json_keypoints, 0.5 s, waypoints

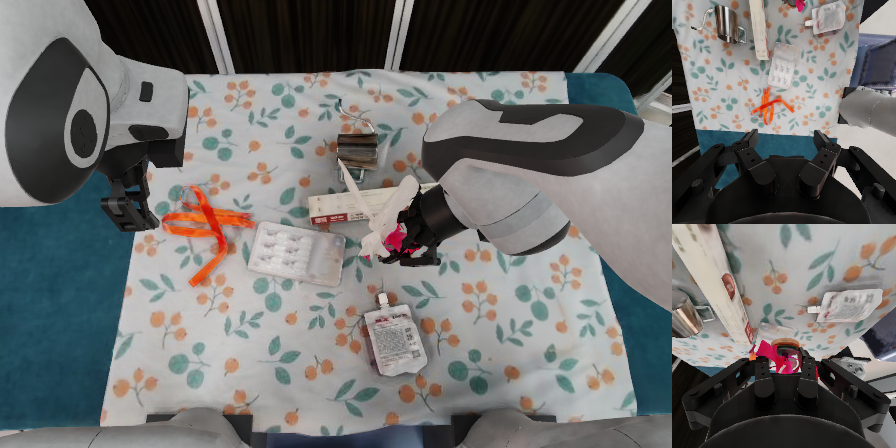R 319 -51 129, -12 60 -79, -99 -17 2, 40. L 325 260 304, -2 0 -100, -100 -4 2, 85. Camera 73 40 827, 37 -1 -93, 0 -100 2
{"right": {"points": [333.1, -122.8, 224.6, 348.8, -46.3, 128.8, 289.8, -56.4, 129.7]}, "left": {"points": [326.9, 260.6, 424.4, 272.4, 257.9, 305.4, 377.2, 262.6, 303.5]}}

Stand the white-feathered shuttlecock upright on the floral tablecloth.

{"right": {"points": [244.2, -27.1, 142.5, 238.1, 65.4, 65.6, 218.4, 62.2, 66.0]}}
